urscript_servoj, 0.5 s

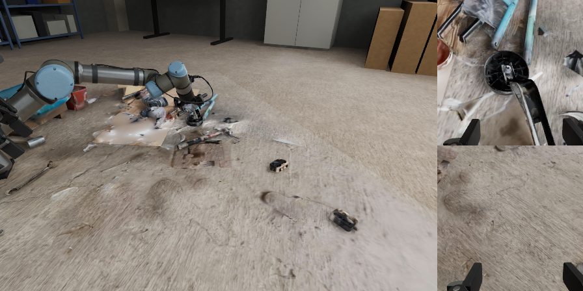R joints -72 -54 -112 -77 82 14, 378 -366 424, 48 0 -88, 3 -100 2, 88. L joints -86 -148 -44 -56 116 -60, 928 354 142, 33 47 -82, 90 -40 13, 87. Camera 561 -932 688, 33 80 -50, 93 -38 0
servoj([-1.2542, -0.9441, -1.9530, -1.3497, 1.4387, 0.2479]) # right
rq_move(0) # right
servoj([-1.5095, -2.5778, -0.7638, -0.9848, 2.0224, -1.0442]) # left
rq_move(1) # left

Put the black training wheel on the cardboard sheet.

servoj([-1.4918, -2.6303, -0.6354, -1.1103, 2.0164, -1.1134]) # left
rq_move(0) # left
